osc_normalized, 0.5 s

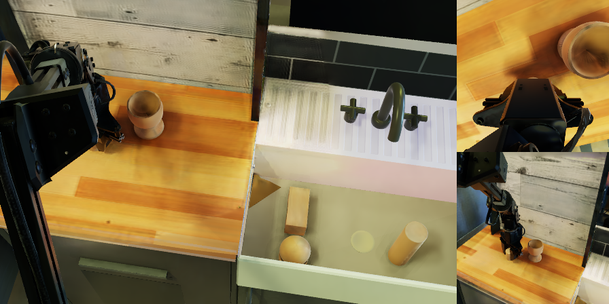R 365 155 109, 1 2 -100, -29 -96 -2, 28. Camera 3 -103 764, 49 10 -87, 20 -98 0

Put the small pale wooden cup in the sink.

[-0.057, -0.256, 0.274, 0.016, -0.041, -0.052, 0.39]
